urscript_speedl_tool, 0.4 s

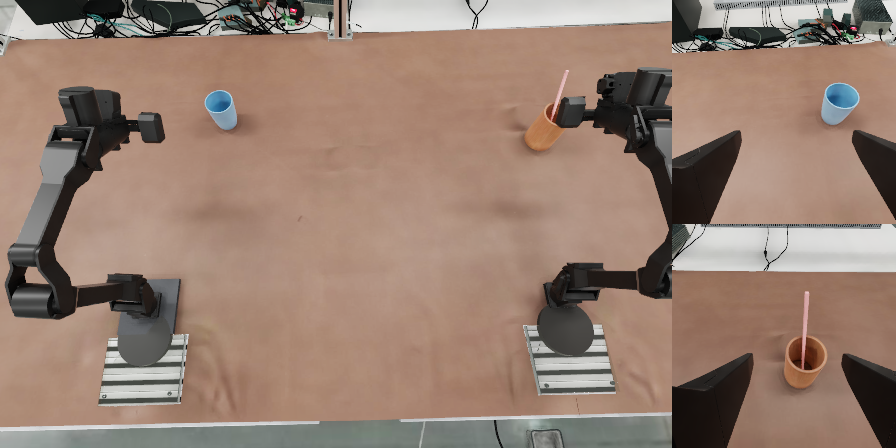R 564 760 584, 0 62 78, 100 -2 1, 67. L -474 766 558, 1 61 79, 100 2 -3, 86. Camera 1043, -1 93 36, 100 1 0

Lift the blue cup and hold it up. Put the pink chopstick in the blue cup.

speedl(in_tool([0.040, 0.030, 0.139, -0.06, 0.12, -0.01]), a=5) # right
rq_move(64) # right
speedl(in_tool([-0.029, 0.150, 0.248, -0.24, 0.13, 0.16]), a=5) # left
rq_move(0) # left
